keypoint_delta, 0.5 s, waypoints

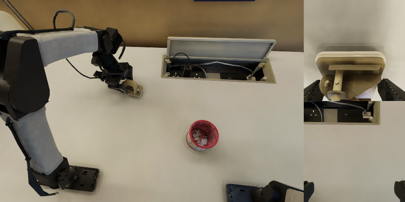R 381 261 193, 5 89 44, 99 -1 -10, 80. L -132 536 331, 32 94 -14, 33 3 94, 51. Camera 566, -5 90 43, 100 5 0

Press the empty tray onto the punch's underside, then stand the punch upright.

R500500500497499502506499500 L500518500486499461514501539
